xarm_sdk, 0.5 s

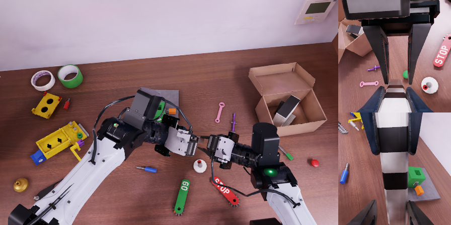R 267 -112 199, 50 79 -35, 85 -36 39, 31. L 263 -71 246, -2 -81 -58, -82 34 -45, 20. Camera -1 1 919, 47 -3 -88, -9 -100 -2
right.set_servo_cartesian([267.1, -111.7, 198.5, 131.7, -58.5, 110.6])
right.set_gripper_position(282)
left.set_servo_cartesian([262.7, -70.5, 246.3, -142.0, -42.6, -140.5])
left.set_gripper_position(180)

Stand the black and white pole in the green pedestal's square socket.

right.set_servo_cartesian([269.1, -147.6, 205.8, 152.5, -51.4, 92.4])
right.set_gripper_position(278)
left.set_gripper_position(0)
